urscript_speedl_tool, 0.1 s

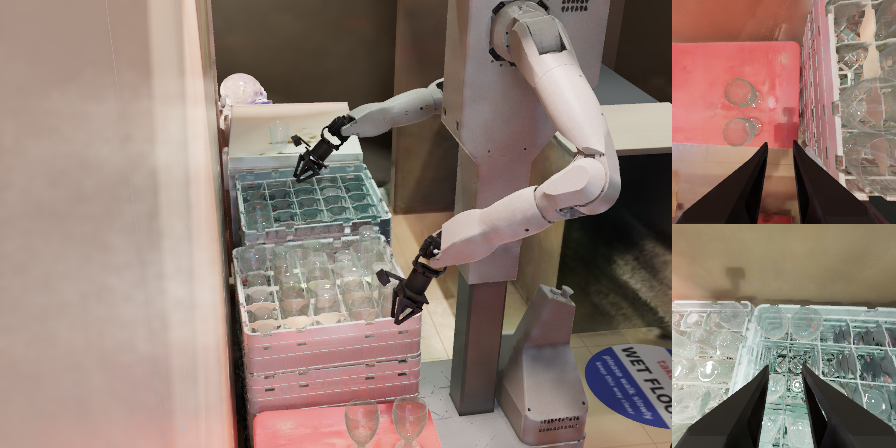R -123 1095 2508, -67 71 -22, -25 7 97, 39. L 157 1192 1822, -46 88 -12, -14 6 99, 30. Base. Camera 1381, 0 45 89, 100 0 0

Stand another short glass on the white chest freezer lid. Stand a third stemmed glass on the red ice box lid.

speedl(in_tool([-0.023, -0.143, 0.035, 0.15, -0.03, -0.16]), a=5) # right
rq_move(143) # right
speedl(in_tool([0.056, 0.049, -0.032, -0.06, 0.03, 0.11]), a=5) # left
rq_move(166) # left
set_base([0.000, 0.000, 0.00])
